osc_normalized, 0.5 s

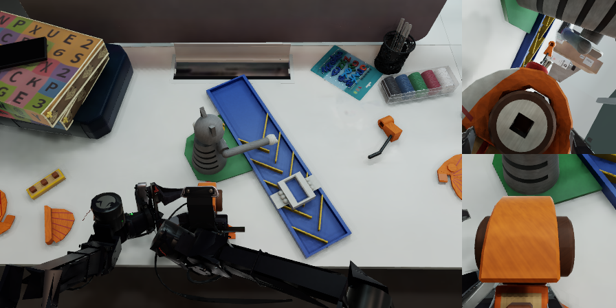R 290 75 103, 70 1 -71, 1 -100 -1, 31. L 324 125 88, 47 -84 -27, 50 0 87, 65. Camera 5 1 938, 47 2 -88, 0 -100 -2

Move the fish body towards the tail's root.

[0.075, -0.144, 0.311, -0.006, 0.009, 0.098, 1.00, -0.076, 0.137, 0.042, 0.000, 0.000, 0.000, -0.49]
